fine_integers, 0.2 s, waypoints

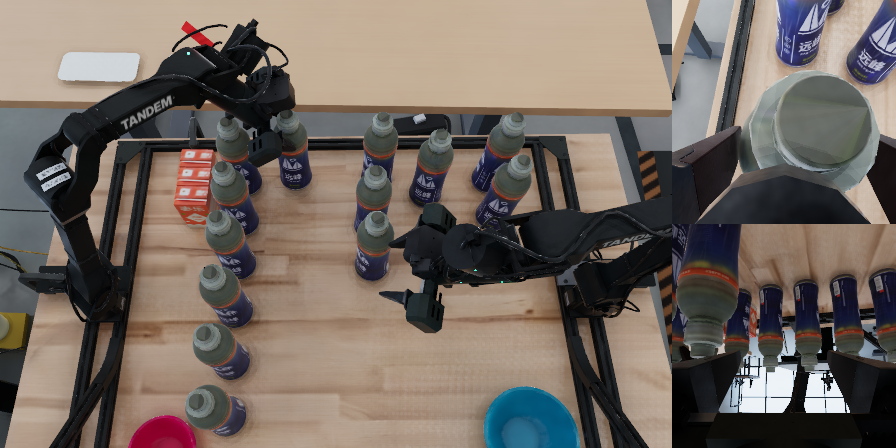R -10 -74 242, 17 77 -61, -97 22 1, 79. L 282 100 192, 5 -58 -81, -100 -9 0, 63. Camera -293 4 1018, 42 1 -91, -1 -100 -1
-1006,-7368,24241,-14534,18315,7215,7867,28230,10023,19189,19590,-17901,6245,6319

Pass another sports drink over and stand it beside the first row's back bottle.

1222,-8698,21348,-11920,19546,5972,7974,28235,10021,19189,19592,-17904,6249,2270
